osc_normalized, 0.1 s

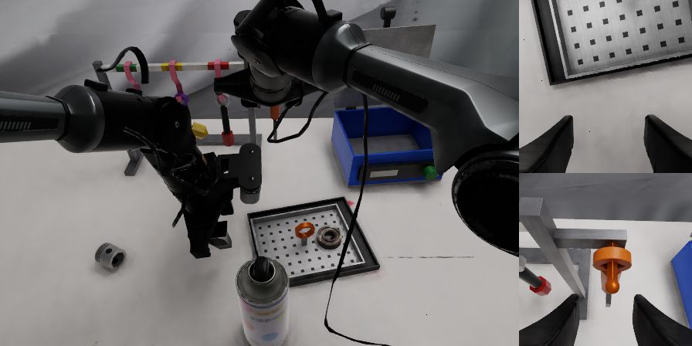R 516 -13 182, 66 -1 -75, -3 -100 -1, 38. L 354 66 61, 14 -24 -96, -99 -1 -15, 53. Camera 16 -12 480, 73 4 -68, 1 -100 -5

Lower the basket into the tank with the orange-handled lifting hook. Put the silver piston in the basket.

[0.000, 0.000, 0.000, 0.000, 0.000, 0.000, 0.24, -0.013, 0.076, -0.005, 0.099, -0.008, -0.048, -0.08]
